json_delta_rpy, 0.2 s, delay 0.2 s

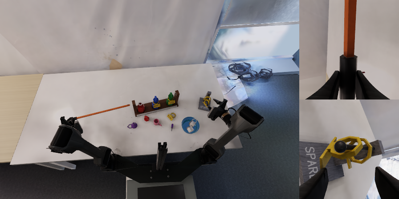R 314 -402 92, 89 20 -41, 46 -38 81, 61. L 250 536 119, 90 8 -43, -43 -10 -90, 20. Camera -183 39 1031, 52 -1 -86, -6 -100 -3

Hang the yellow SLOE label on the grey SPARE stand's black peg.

{"right": {"position": {"x": -11.0, "y": -1.7, "z": 4.8}, "rotation": {"roll": 0.1, "pitch": 0.3, "yaw": -0.1}}, "left": {"grip": 0.00}}
